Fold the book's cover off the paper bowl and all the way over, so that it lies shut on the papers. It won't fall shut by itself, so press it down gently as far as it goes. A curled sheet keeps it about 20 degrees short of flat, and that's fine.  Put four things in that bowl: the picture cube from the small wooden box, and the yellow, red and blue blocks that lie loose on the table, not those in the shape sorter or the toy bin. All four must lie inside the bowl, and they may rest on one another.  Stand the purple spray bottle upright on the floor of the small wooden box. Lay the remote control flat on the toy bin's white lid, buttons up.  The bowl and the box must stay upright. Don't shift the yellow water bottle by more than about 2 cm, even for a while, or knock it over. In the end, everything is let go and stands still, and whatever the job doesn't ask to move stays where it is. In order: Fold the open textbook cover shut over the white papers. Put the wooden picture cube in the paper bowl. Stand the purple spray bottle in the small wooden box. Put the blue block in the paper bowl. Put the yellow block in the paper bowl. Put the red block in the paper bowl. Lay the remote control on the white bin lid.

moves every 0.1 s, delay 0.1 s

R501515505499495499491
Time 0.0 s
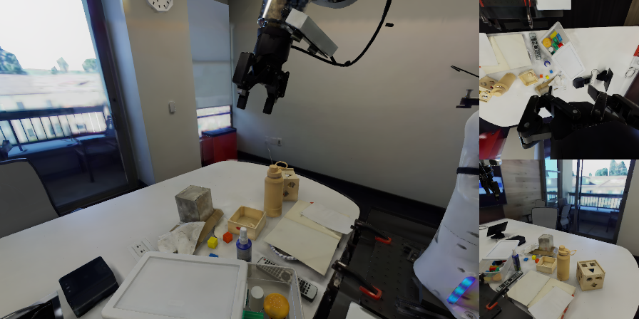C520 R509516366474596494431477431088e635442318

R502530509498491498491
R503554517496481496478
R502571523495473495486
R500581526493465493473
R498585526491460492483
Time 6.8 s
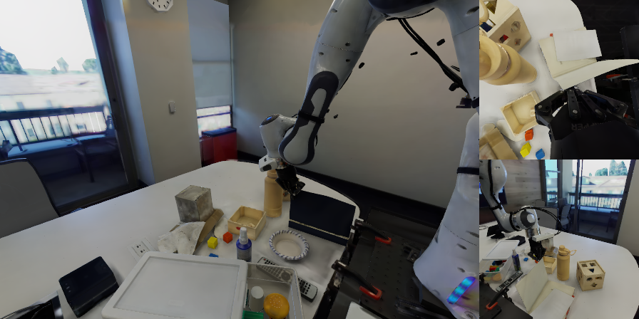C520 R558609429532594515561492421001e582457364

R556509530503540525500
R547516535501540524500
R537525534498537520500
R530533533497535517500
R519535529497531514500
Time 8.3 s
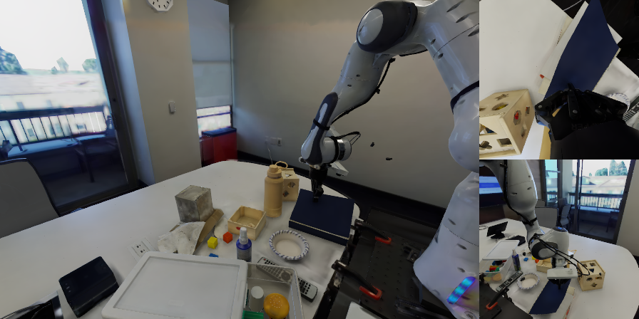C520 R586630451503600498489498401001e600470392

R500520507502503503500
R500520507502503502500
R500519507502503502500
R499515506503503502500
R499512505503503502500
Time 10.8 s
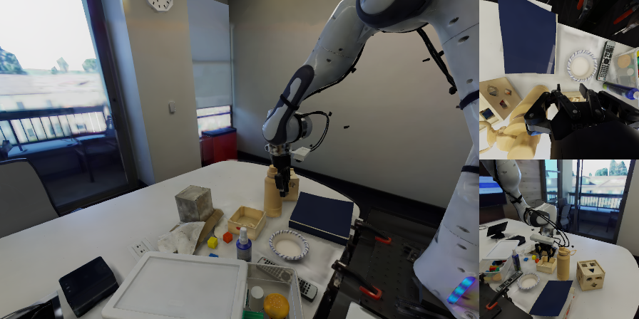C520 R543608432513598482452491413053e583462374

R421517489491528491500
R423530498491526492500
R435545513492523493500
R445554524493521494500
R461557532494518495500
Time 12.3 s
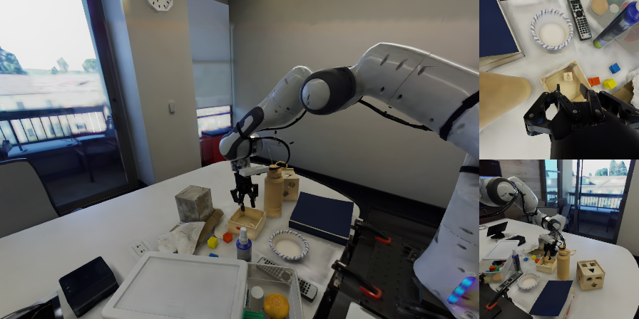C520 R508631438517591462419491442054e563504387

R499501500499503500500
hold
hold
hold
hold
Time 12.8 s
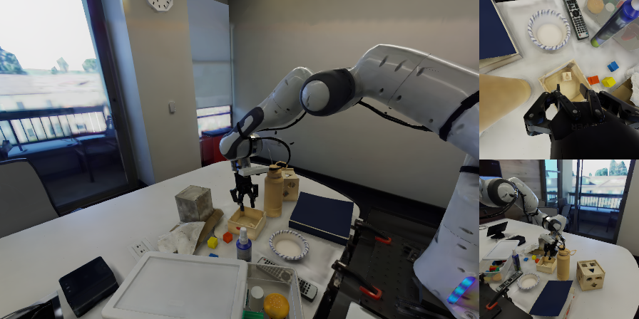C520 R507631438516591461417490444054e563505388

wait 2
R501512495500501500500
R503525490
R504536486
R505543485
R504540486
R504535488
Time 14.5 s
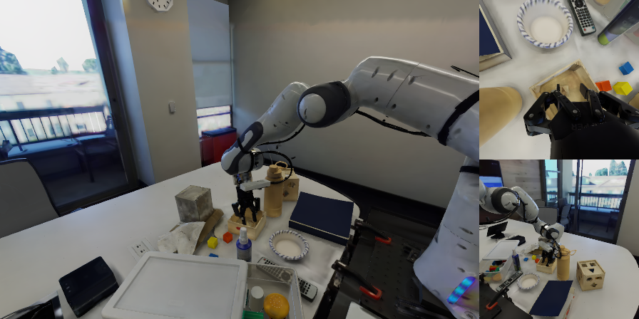C520 R509646433516590459417490446055e562512388

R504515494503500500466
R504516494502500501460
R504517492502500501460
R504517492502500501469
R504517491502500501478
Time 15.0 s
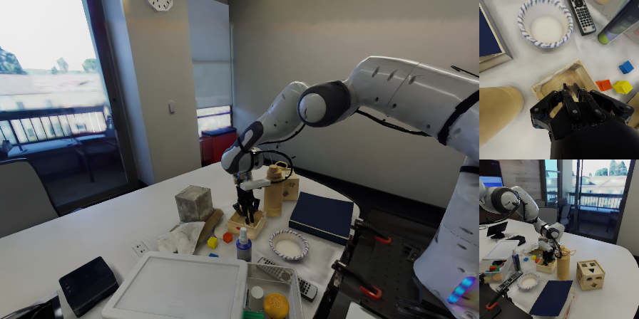C520 R509645433516590459416490446018e562511388

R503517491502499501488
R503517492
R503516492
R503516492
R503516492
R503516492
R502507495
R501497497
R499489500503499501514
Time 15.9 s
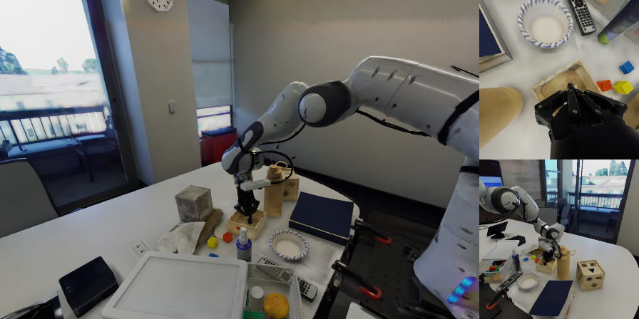C520 R509645433516590459416490446000e562511388

R496480504505499502508
R492478507510497505539
R489477509515496507530
R492481505515495507540
R497484500513494506537
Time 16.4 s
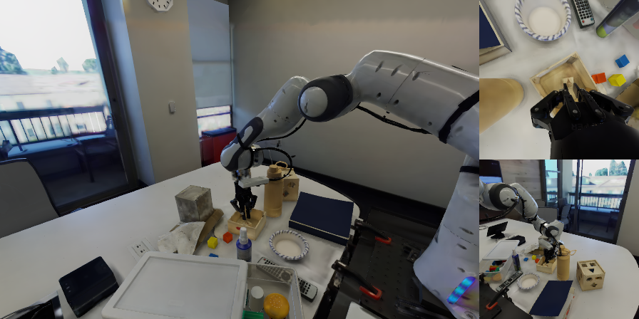C520 R504642437511594467417490446026e562507387

R505488497509494503528
R510491496506495502520
R511492497504495500511
R511493497503496500500
R510493498503496500500
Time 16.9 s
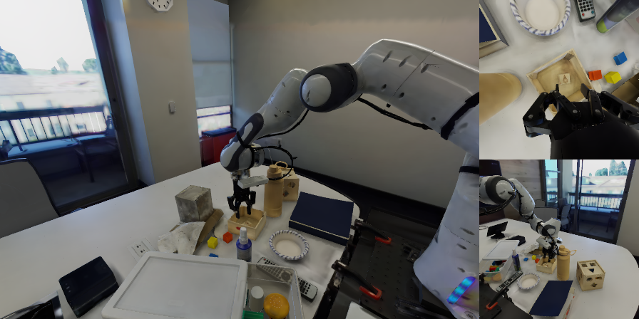C520 R502640437507596473418490444059e561501385

R510494498503496500500
R510495496502496499500
R512499494501497498500
R511503493
R509506494
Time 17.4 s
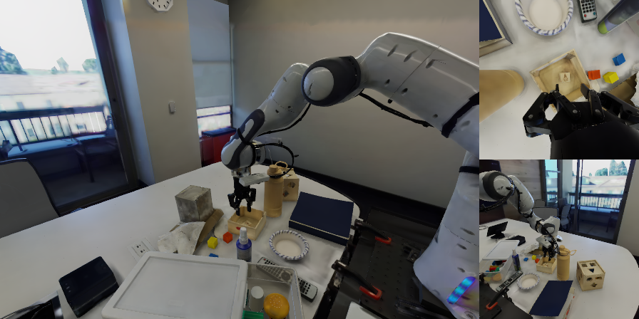C520 R503637438506597476420491441059e562498384

R505505497
R502503500
R499501502
R498500502
R497500502
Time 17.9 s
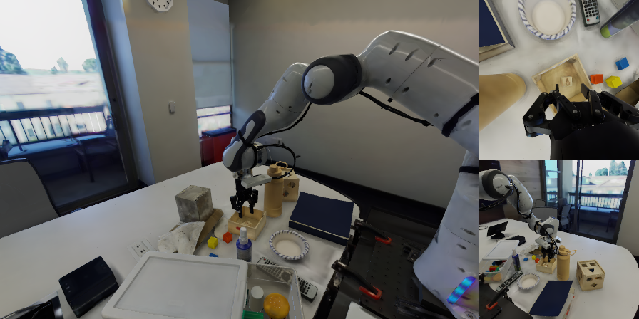C520 R505638436508597476420492440059e562497384

R497500502
R497500502
R497500502
R497501502
R498501501
hold
R499502500
R500502500
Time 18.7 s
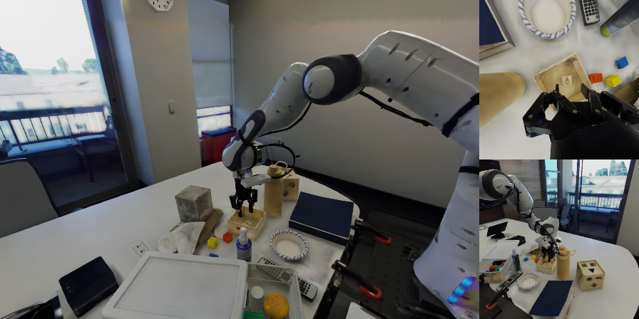C520 R505638437508597477420492440059e562497384

R500502499
R500502499
R500502499
R500502499
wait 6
R496511501
R493523502
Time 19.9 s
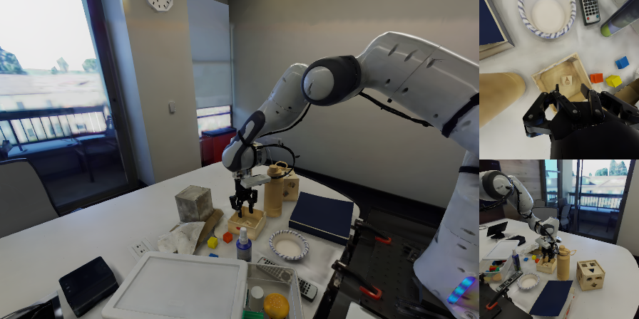C520 R505638437508597476420492440059e561498384

R495530501
R497533499
R499529499
R498523500
R500514500501501502493
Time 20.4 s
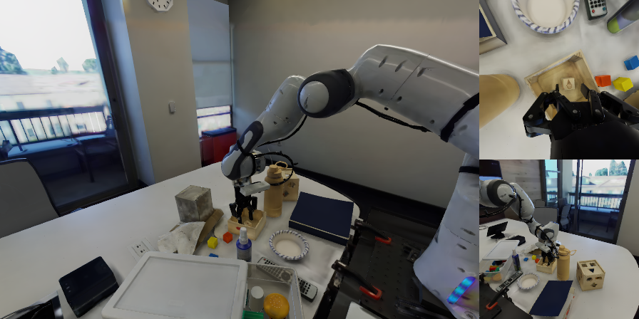C520 R505647435510596475420492440059e560505385

R503507498502501503493
R502503499502501503494
R502501499501501503500
R502499499
R501499499
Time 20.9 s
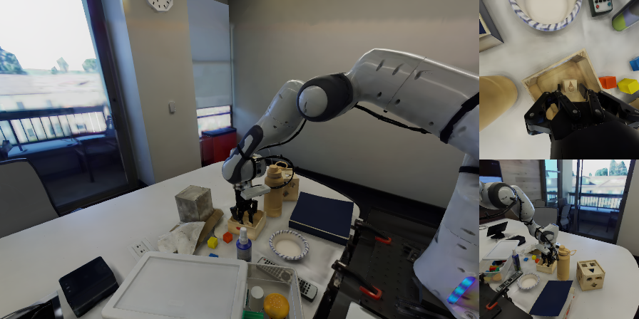C520 R505650435510596475420493440051e560507385

R501499499501501502469
R501499498501501502469
R502499498501500502460
R502498498500500502463
R502494498500500501470
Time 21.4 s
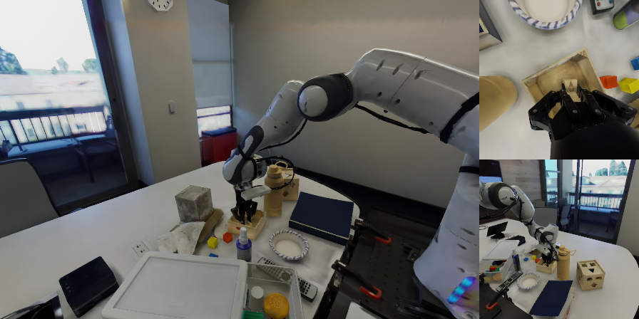C520 R505651435509597476420492440031e560507385

R502494498500500501470
R502494498500500501470
R501494498
R501494498
R501494498
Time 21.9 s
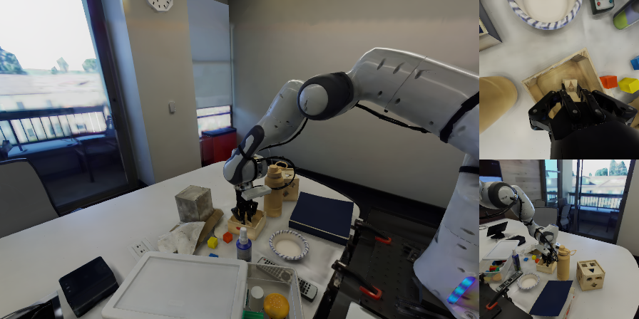C520 R505651435508597476420492441031e560506386

R501494498
R501495498
R501496499
R500498499
hold
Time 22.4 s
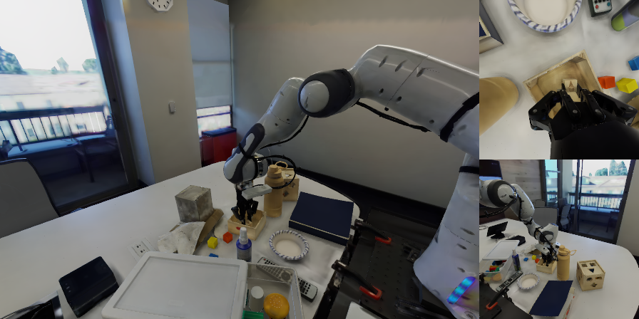C520 R506649435508597476420492441031e561505385

hold
hold
hold
hold
R498487504
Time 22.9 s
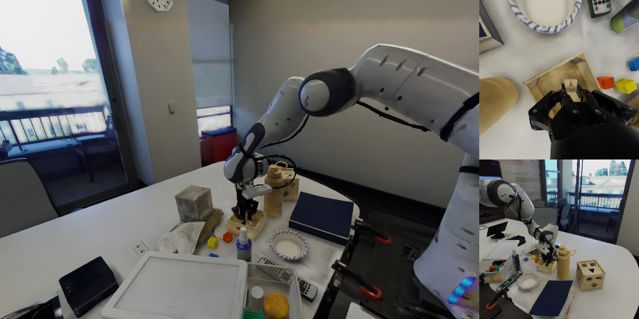C520 R506649435508597476420491441031e561504385

R497473508
R497460511
R498451511
R510455498
R522462486500499498490
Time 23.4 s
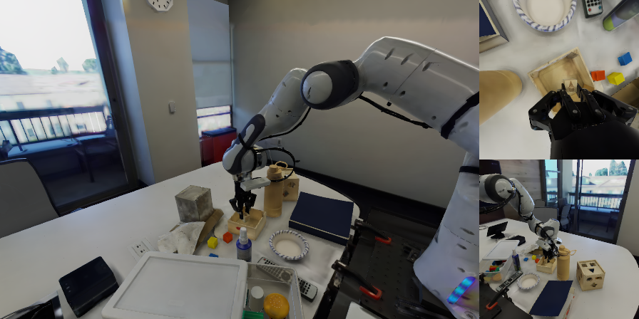C520 R503640438505597477420490441031e562499385

R540470468502499498490
R553474455505500498490
R559476447507500499490
R561476442507500500490
R560484443506500500490
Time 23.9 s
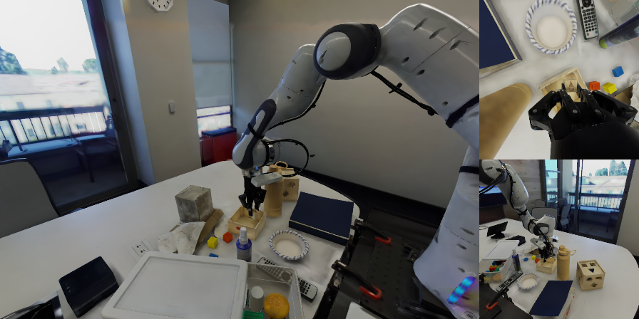C520 R513632431504598480420492441031e566484381

R558493446504500500490
R555501449
R551507451
R544508457
R537508463
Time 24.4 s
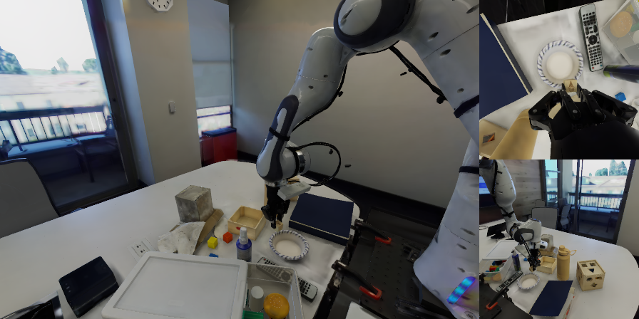C520 R537632410505599485420495440031e572470374

R527506474
R519506483
R507511494
R498517502
R493523506
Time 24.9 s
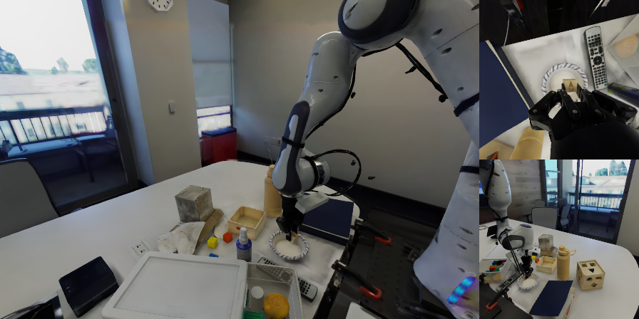C520 R547636400505599485420495440031e574469375

R493528506
R493531506
R492531506
R492528507
R492526507
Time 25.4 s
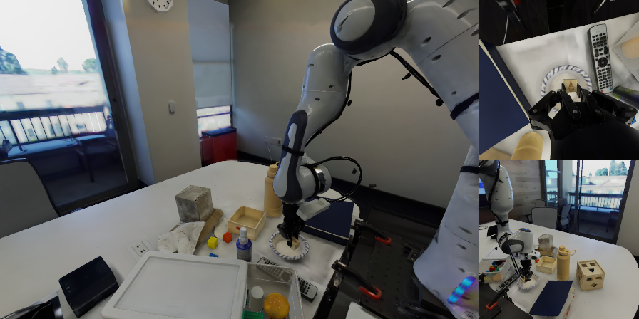C520 R548642399505599485420495440031e572473378

R494520506
R496515504
R496511505
R495509506
R494508506
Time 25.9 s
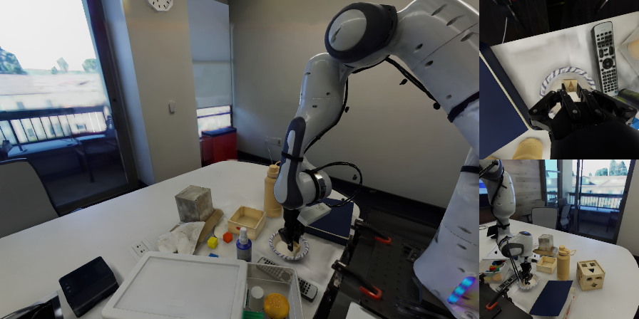C520 R549646398505599485420495440031e571477380

R493507506
R493507506500501501514
R493507506500501501511
R494507506500501500511
R495506505500500500505
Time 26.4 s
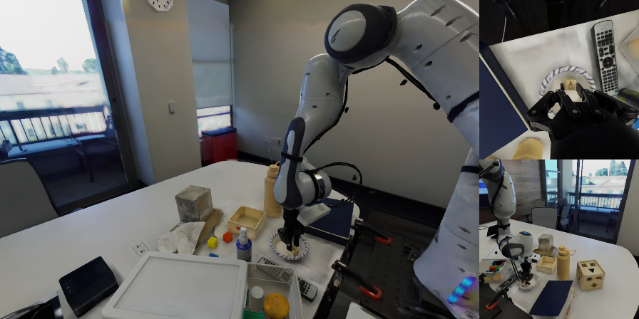C520 R549647399504599485420495440040e571478381

R497505503
R499503501
hold
hold
R501498499
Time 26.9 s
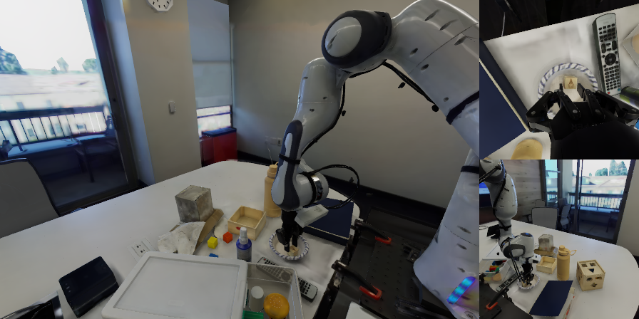C520 R547649400504599485420495440042e570480382

R501498499
R501498499
R501498499
R501498499
R501498499
R501498499
R501498499
R501498499
R501498499
R501498499
R501498499
R501498500
R501497500
R501498500
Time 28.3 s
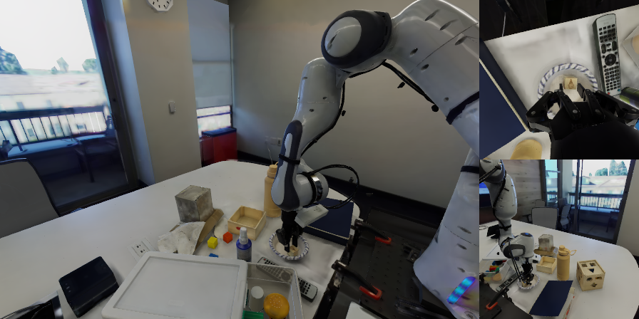C520 R547649400505599485420495440042e570480382

R501498500
hold
hold
hold
hold
hold
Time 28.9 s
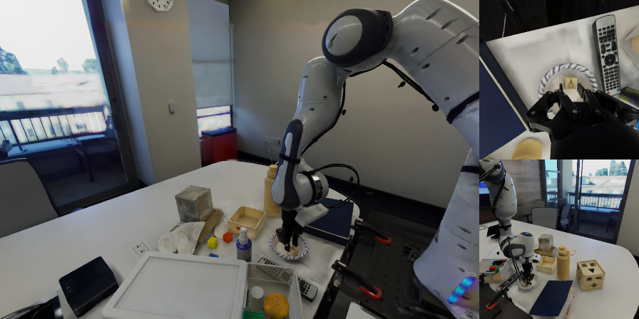C520 R548648400505599485420495440042e571479381

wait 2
R499486500
R499472500
R494458496500501500505
R489449493500501500505
R475441484501501500514
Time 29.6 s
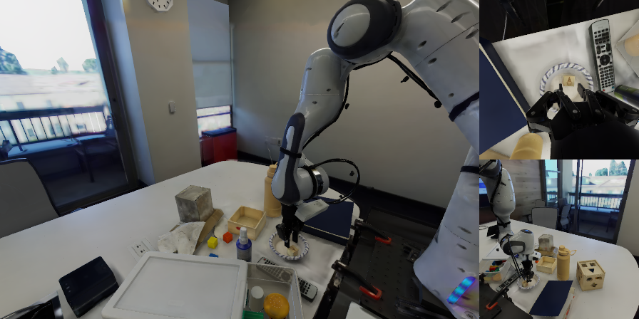C520 R547644400504599485420495440043e572475379

R464437477501501500510
R455434472502501500518
R451432471503501500510
R450432475505500500515
R450434480508500501507
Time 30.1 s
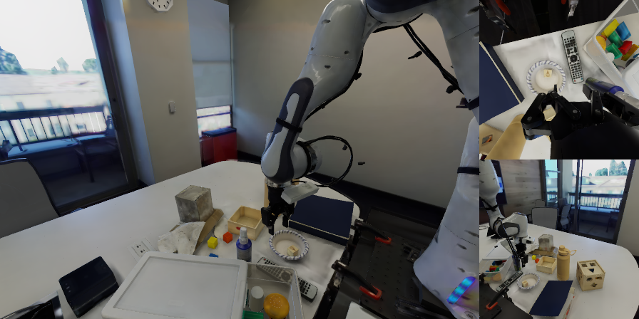C520 R531619391503599486420494440068e576458360

R448443482509500501506
R447452482509500501500
R450466484508500500500
R452476488507501500500
R461488494505501499500
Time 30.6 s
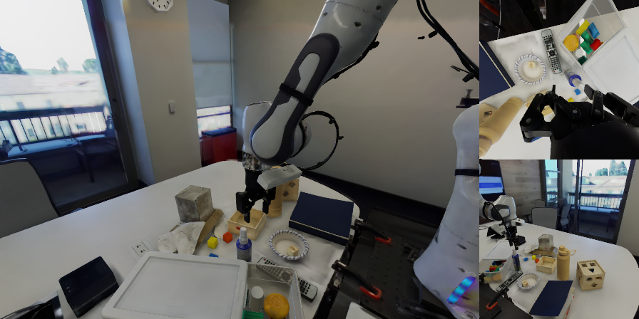C520 R511599381500600495421497438075e582449346

R468495498504501499500
R479501504504501498500
R487504508503501498500
R491507510503500498500
R493508511503500498500
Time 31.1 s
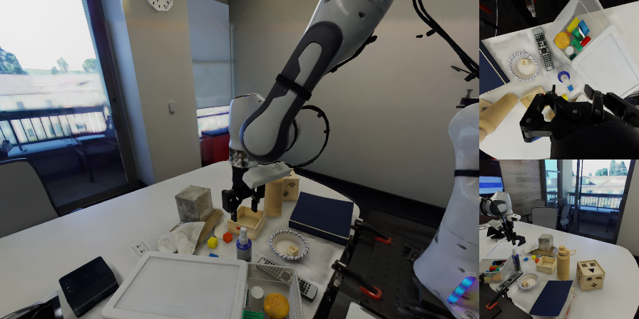C520 R503595377499600497421498439075e582449344

R493508510502500498500
R493508509
R493507508
R495506506
R497503503
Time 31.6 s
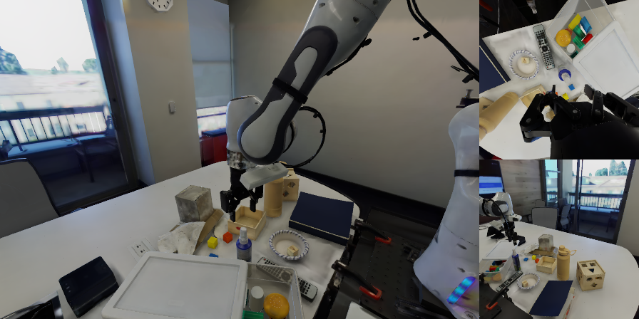C520 R502596378500600499421499439075e580450344

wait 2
R501497499
R502498499
R502498499
R502498499
R502498499
R502498499
R502498499
R502498499
R502498499
R502498499
R502499499
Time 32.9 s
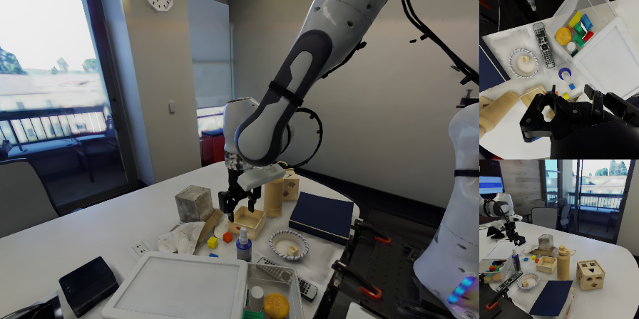C520 R501597379501600499421500439075e578451345

R502499498
R501500498
hold
hold
hold
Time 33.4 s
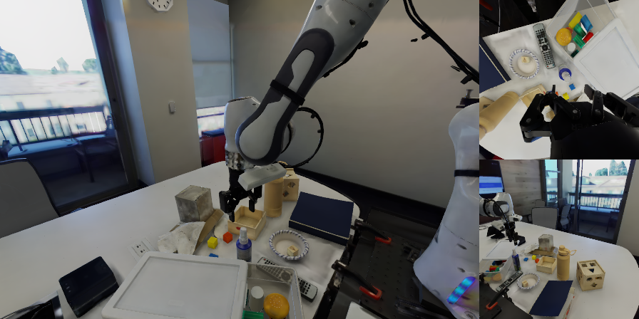C520 R501597379501600499421500439075e578451345

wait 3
R496515501
R493529500
R493542500
R491552501
R491552503
R489549504
R488540505
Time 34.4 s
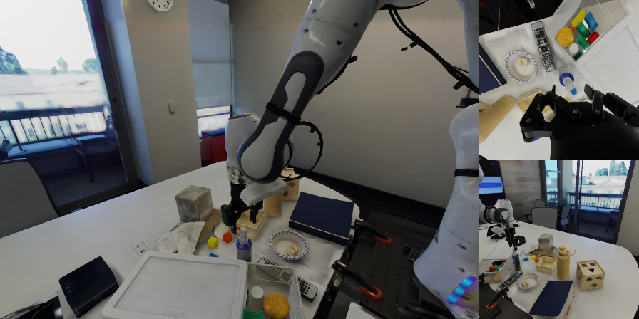C520 R503608378502600499421501438075e572456347

R487533505
R491523504500501502491
R495516502500501502491
R496511502500500502493
R495508502
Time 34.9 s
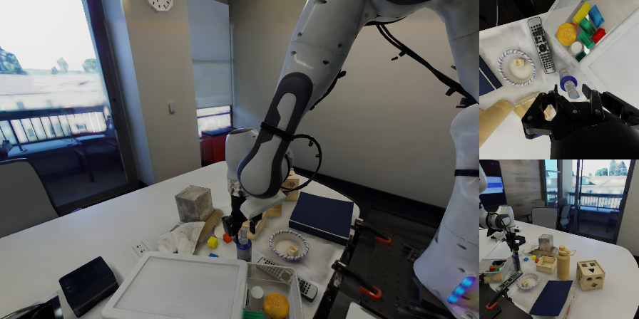C520 R503616378503600499421502439065e567461349

R495508503
R495508503
R495508503500500502460
R496507502500500502460
R496506501500500501460
R497504501500500501460
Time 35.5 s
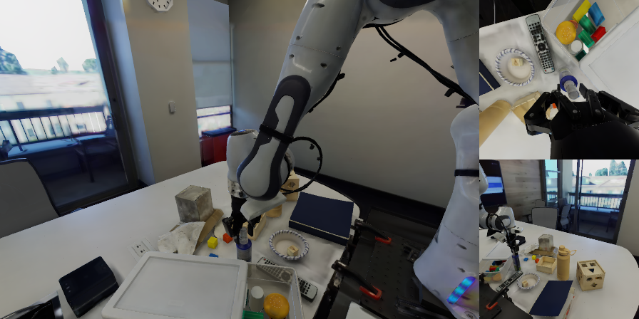C520 R502617378501600499421500439048e566461349

R497501501500500500460
R497500501500500500468
R498499501500500500472
R498499501500500500472
R499499500500500500472
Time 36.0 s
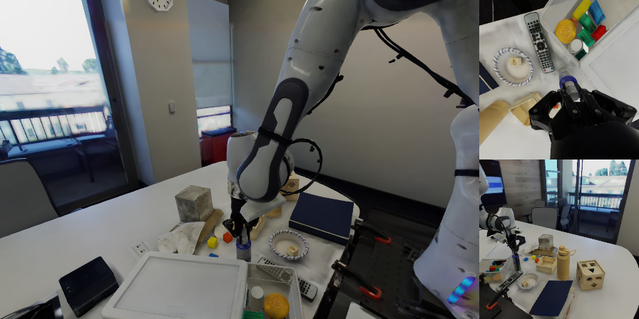C520 R502618378500600499421500439030e565462349

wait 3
R500486500
R500472500
R502464512
R506459523
R511457544
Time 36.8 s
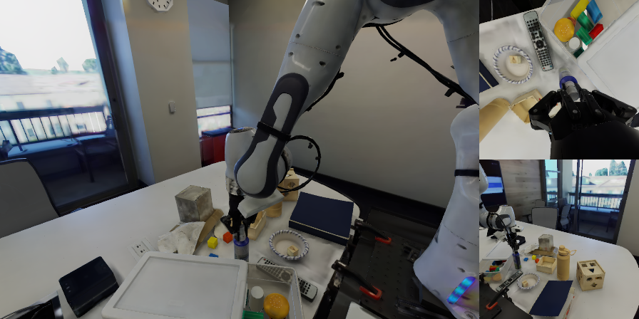C520 R500614380500600499421499439030e567461349

R514459561
R516461573
R516463577
R515471577
R513478576
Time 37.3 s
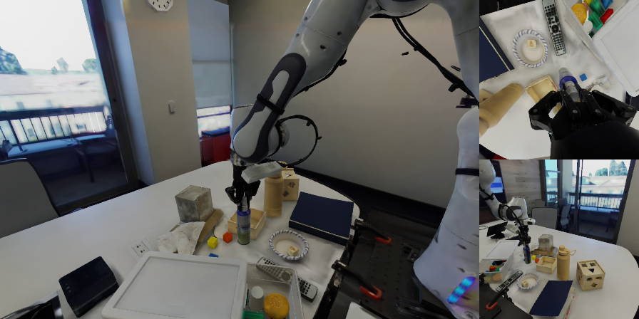C520 R503602404499600499420499439029e574458355

R510486571
R507493568
R503500558
R501504551
R497509539
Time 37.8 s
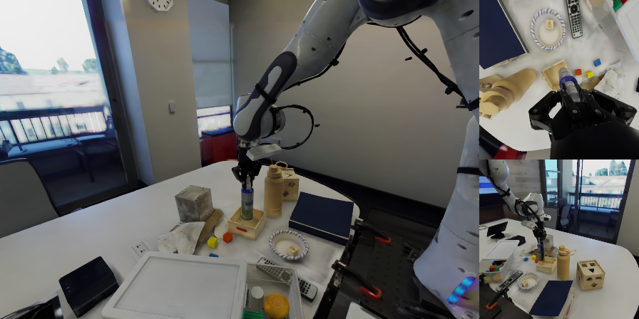C520 R506597428499600500421499439029e575460363

R495512531
R494521520
R495528511
R497531506
R497531504
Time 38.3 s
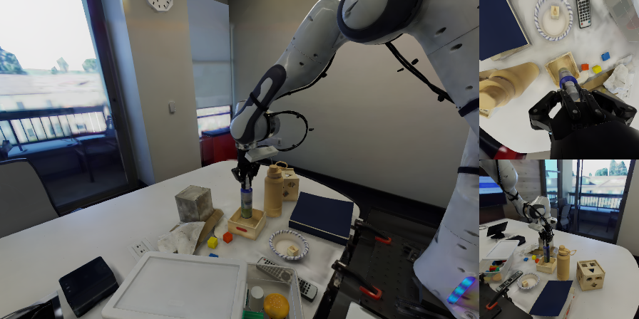C520 R505603439500600499421499439029e571467370

R497527505
R496523505
R497518505
R497515505
R497512505
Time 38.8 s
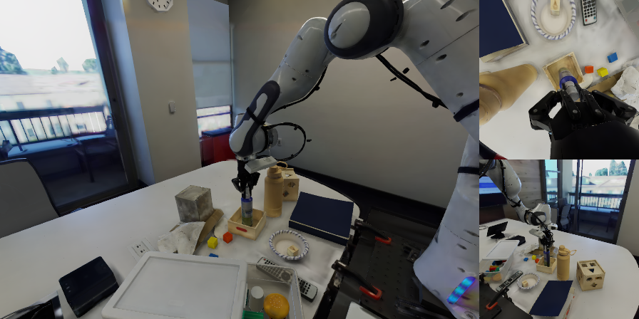C520 R506615439501600498421500439029e567474373

R497510505
R500506502
R504502498
R505502498
R505502498
R505502498
R505502497
R505502497
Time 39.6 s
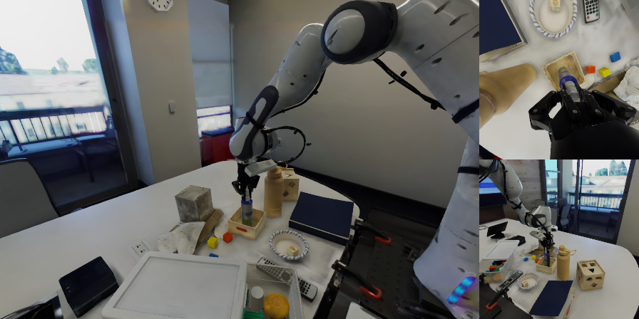C520 R506617439501600498421500439029e566476374

R505502497
R505501497501500500528
R505501497501500500528
R505501497501500500528
R504500497500500500519
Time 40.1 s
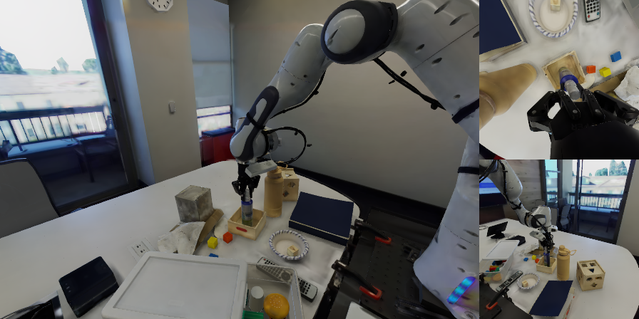C520 R506618439500600499421500439038e566476374

R502498498500500500510
R500496499
R500496500
R500496500
R501496499
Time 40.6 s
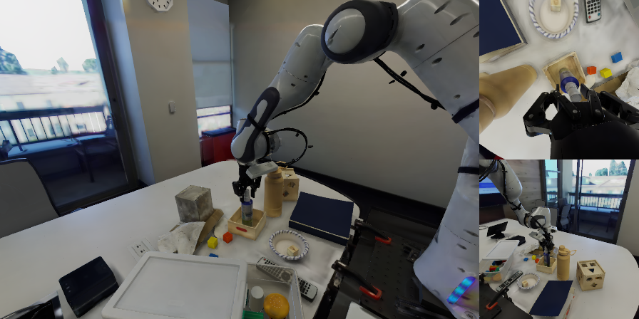C520 R507619439500600499421500439057e566476374

R501498499
hold
hold
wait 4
R500485500
R500470500
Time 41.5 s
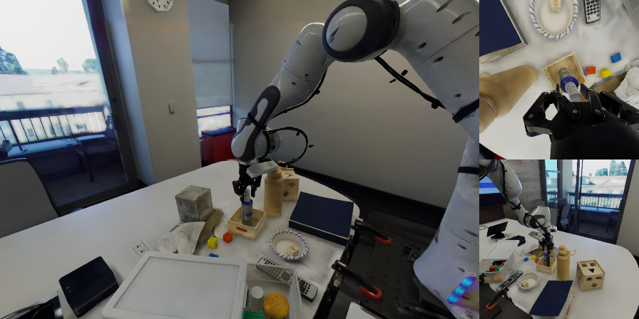C520 R507618438500600499421500439057e567474373

R500456499
R502447498
R497456486
R491469475
R478487457
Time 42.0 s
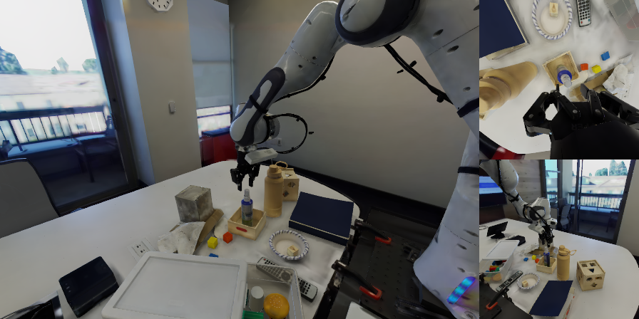C520 R504605439498600499421498438057e571468371

R466500442501500497500
R457513432501491497506
R453521429501482498506
R455536436501474499507
R458550445502469500500
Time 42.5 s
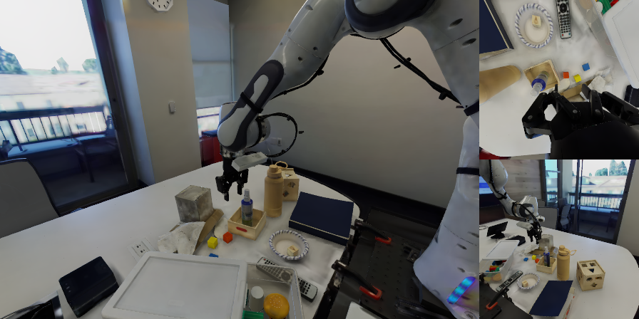C520 R491603414500600497430498429063e567466362

R463564458502469500500
R464573467502470501500
R464569477502479501500
R463562482502486501500
R467549489503493501500
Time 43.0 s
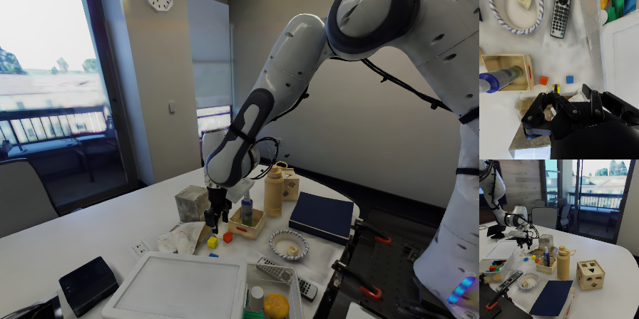C520 R482620395501600496457497410065e559475361

R471539494503496501500
R478526500503498500500
R484518505
R488512507
R491509507
